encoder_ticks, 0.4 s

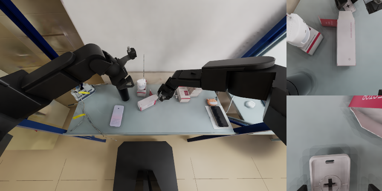R joints -64 20 108 -62 21 44 -17, 563 -119 29, -3 24 -97, 55 82 18, 49. L joints 48 -42 -57 116 64 -1 -73, 498 90 303, 24 -47 -85, -89 -45 0, 73. Torso joints 0. Base. Camera 220 26 627, 51 -1 -86, -1 -100 0
1325,2279,3276,1345,2290,2551,1856,49,2598,1573,1397,3368,2774,2037,1222,73,0,0,0,2048

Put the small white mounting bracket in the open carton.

1337,2279,3277,1345,2292,2550,1858,32,2598,1573,1397,3368,2774,2037,1222,75,0,0,0,2048
